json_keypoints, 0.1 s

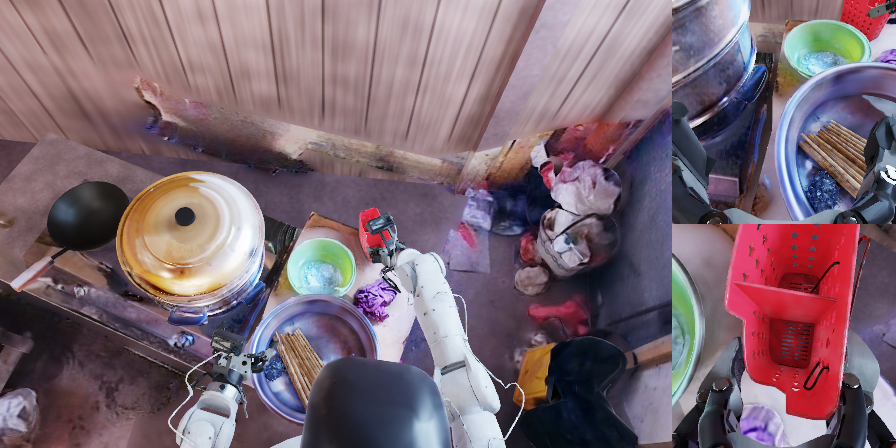R 678 -53 78, 60 42 -68, 55 -84 -3, 64. L 351 242 208, 95 -16 -28, -17 -99 -3, 120. Camera 65 33 1341, 47 3 -88, 11 -99 2
{"right": {"points": [606.8, -103.4, 160.0, 655.4, -18.2, 79.1, 701.5, -88.3, 76.5]}, "left": {"points": [236.9, 261.0, 241.7, 338.7, 173.1, 206.6, 362.6, 311.2, 210.2]}}

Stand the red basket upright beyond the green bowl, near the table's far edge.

{"right": {"points": [607.1, -102.6, 161.1, 648.9, -6.6, 80.8, 709.0, -98.2, 77.4]}}
